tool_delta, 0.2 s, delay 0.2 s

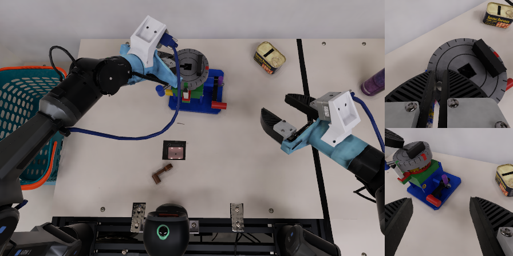R 193 490 197, -55 44 71, 83 19 52, 69. L -60 510 335, 44 69 58, 81 -3 -58, 7. Camera 685, -1 96 29, 100 1 0

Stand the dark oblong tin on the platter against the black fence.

R500500500500500500500 L499498499501499501515
